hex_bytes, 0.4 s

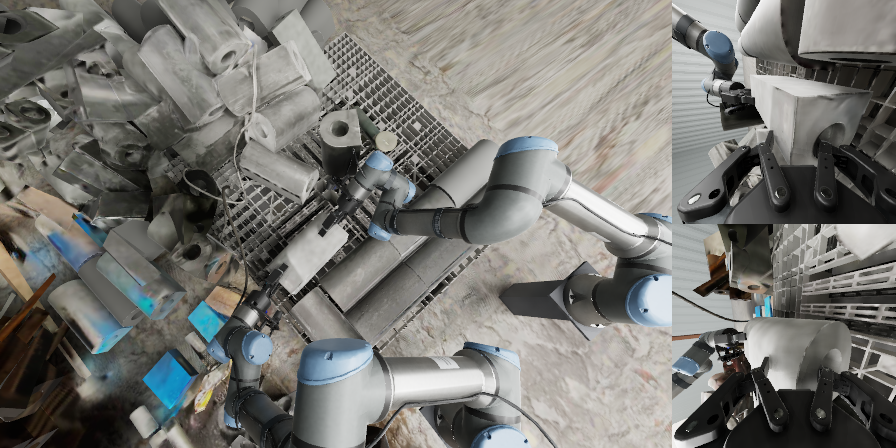R -28 1081 219, -57 54 -61, 38 84 39, 68. L -167 1076 85, 48 46 75, -25 89 -39, 57. Camera 1204, 1 97 22, 100 -1 0

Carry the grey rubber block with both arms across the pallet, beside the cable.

8177C686D8047EF7F27EE7EA83D7A08007F37F894C
